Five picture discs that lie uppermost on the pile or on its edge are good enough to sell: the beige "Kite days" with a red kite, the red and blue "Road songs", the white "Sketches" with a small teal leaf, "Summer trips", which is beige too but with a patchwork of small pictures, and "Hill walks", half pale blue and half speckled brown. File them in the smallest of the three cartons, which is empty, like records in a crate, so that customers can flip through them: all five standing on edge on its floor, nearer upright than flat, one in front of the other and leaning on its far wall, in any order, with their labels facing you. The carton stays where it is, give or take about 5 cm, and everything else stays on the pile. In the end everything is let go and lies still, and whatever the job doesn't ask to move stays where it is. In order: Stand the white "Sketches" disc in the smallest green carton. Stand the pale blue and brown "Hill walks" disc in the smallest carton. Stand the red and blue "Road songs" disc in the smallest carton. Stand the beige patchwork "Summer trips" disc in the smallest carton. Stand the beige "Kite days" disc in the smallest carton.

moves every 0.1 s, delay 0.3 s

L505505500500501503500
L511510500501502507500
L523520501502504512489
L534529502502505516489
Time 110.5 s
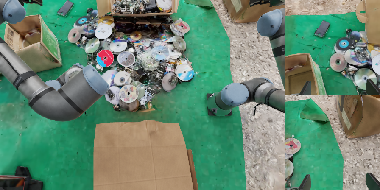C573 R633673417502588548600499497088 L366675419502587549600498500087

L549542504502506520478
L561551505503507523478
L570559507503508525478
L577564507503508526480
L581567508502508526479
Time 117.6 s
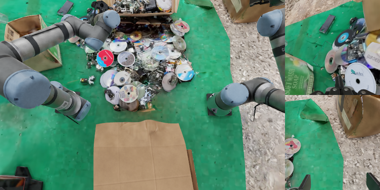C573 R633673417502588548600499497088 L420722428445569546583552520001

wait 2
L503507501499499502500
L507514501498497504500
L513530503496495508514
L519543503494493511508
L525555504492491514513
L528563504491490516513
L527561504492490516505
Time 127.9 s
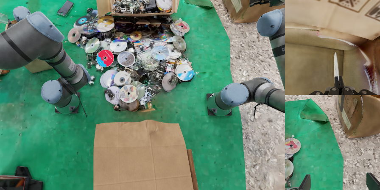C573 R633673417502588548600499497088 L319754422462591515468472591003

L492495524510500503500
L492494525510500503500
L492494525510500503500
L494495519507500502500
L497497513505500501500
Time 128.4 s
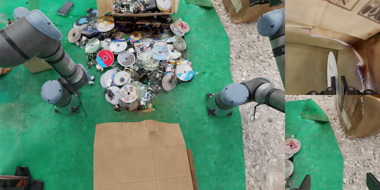C573 R633673417502588548600499497088 L318754426461590520469466589012

L498498507
L500499503
hold
hold
hold
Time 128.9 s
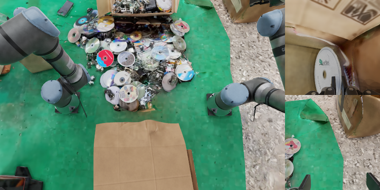C573 R633673417502588548600499497088 L316752431459587526469459586012

hold
L500493500
L500486500
L500478499
L500470499
L500459495
L500450492
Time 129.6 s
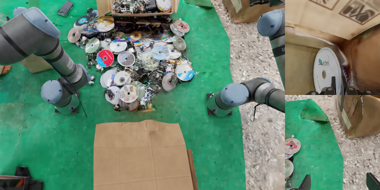C573 R633673417502588548600499497088 L316751431459587527469459586012

L502434486
L503420481
L519415473502497498506
L535414466503494496506
L559433461506490493507
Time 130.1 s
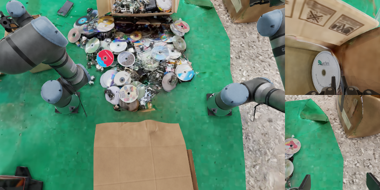C573 R633673417502588548600499497088 L316738430459587527469459586012

L579453457508486490507
L595475457510483486500
L604491457512480484500
L608505458513476480500
L610513460514472478500
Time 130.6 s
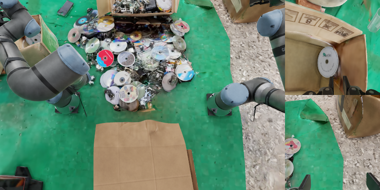C573 R633673417502588548600499497088 L328716420461588528461457581019

L611519462514469475505
L612523463514466472505
L612526464514463470507
L612528465513461468507
L611530466512460466505
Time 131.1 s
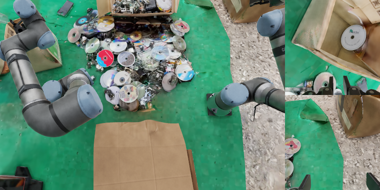C573 R633673417502588548600499497088 L361716409472590532433457561019

L611531467511459465500
L611533468509458463500
L611534469508457462500
L612537469506456460500
L613541468504454458500
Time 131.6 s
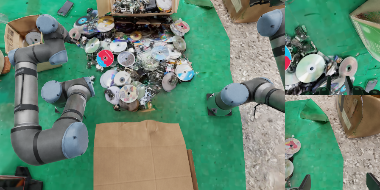C573 R633673417502588548600499497088 L395724400488592538405478522027

L614545468502453456505
L614549468501452454505
L609551470499453455505
L603552471497455455505
L591550474496459459500
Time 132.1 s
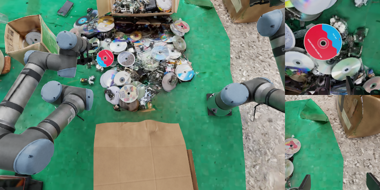C573 R633673417502588548600499497088 L424734393505590543403514481028

L578547477495464463500
L559538481495472470500
L542530485496480478500
L525519490497488486500
L514512494498493492500
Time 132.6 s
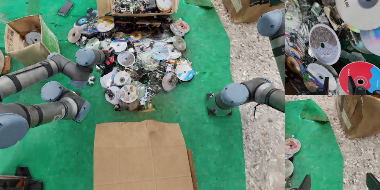C573 R633673417502588548600499497088 L452748387522585548432549445034

L507506497499496496500
L504503498
L502502499
hold
hold
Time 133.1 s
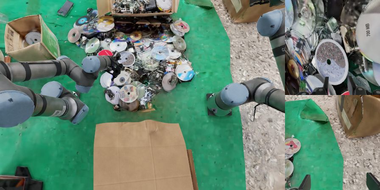C573 R633673417502588548600499497088 L460753385528582549448556436034

hold
hold
hold
L501507501500501500500
L502515503501502501500
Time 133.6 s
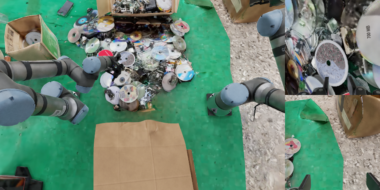C573 R633673417502588548600499497088 L460754384528582549449556435034

L504523505
L505530506
L506529508
L506527509500501501500
L506524510
L507522511
L507519512
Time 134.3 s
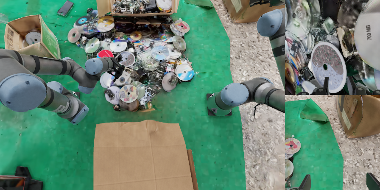C573 R633673417502588548600499497088 L462760386528582550448556436034

L507517512
L505513509
L503509507
L502504505500500500467
L502501504500500500467
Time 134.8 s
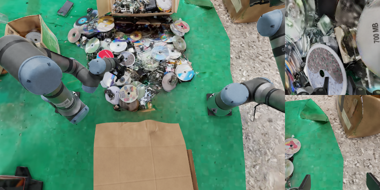C573 R633673417502588548600499497088 L464767389528582549447556437034

L502500503500500500467
L501500502
L500500501500500500480
L500501500500500500480
L499497498500500500480
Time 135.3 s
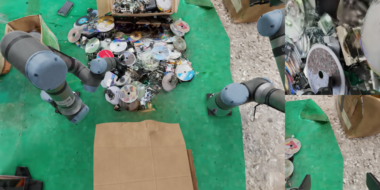C573 R633673417502588548600499497088 L464768391528582550447556437021

L499493496
L500485497
L502480497500500500481
L504475500500500500482
L507471503500500500484
L510468507500500500486
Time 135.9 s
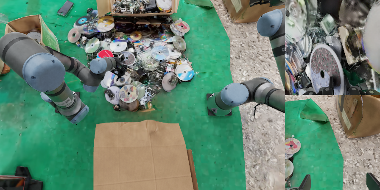C573 R633673417502588548600499497088 L465766390528582550447556437018

L513466511500500500488
L514463513500500500491
L514461514500500500493
L508452514500501501500
L502443515500502502500
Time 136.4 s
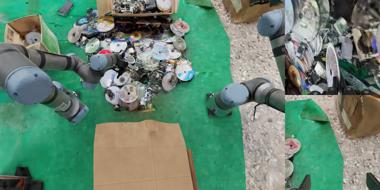C573 R633673417502588548600499497088 L467758392528582550447556437006

L480437516501507506500
L459433517501511510500
L437433518502516514498
L422433519502519517498
L411436519502523520498
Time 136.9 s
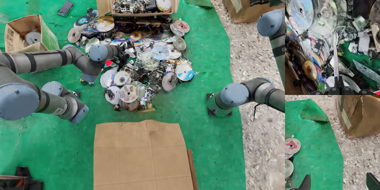C573 R633673417502588548600499497088 L468743396527583549444555438003

L405439518502526522498
L400444518502530524498
L397447517502532525498
L395451517501535526498
L394453516501537527498
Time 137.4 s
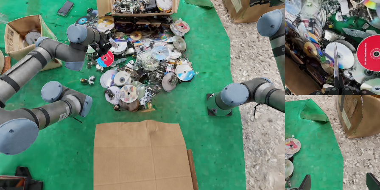C573 R633673417502588548600499497088 L445724402521586545423544453003

L393456516500539528498
L391457517499540529498
L389458517497542529498
L387458518496544529498
L385460517495545529498
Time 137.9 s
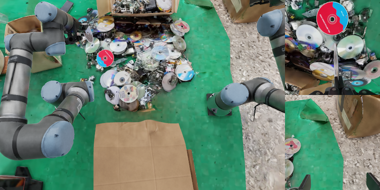C573 R633673417502588548600499497088 L414710408512591540403520485003

L383461517493546528498
L382465516492547528498
L381467515491547528498
L383473513490547527498
L385477511489546526498
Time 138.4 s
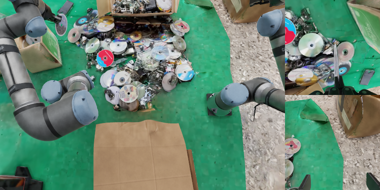C573 R633673417502588548600499497088 L381698413501594533405491529003

L393484508488543523498
L401489506488540521498
L415494504489535518498
L427498502490530515498
L443500500492523512498
